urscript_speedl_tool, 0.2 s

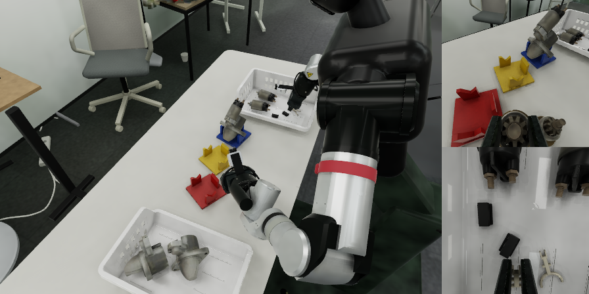R 345 866 1074, -24 97 9, 34 0 94, 8. L 44 763 583, -23 51 83, 95 -7 31, 28. Camera 913, 0 73 68, 100 0 0

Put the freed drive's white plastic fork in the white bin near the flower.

speedl(in_tool([0.000, 0.000, 0.000, 0.00, 0.00, 0.00]), a=5) # right
rq_move(255) # right
speedl(in_tool([-0.259, 0.013, -0.120, 0.19, -0.31, 0.08]), a=5) # left
rq_move(255) # left
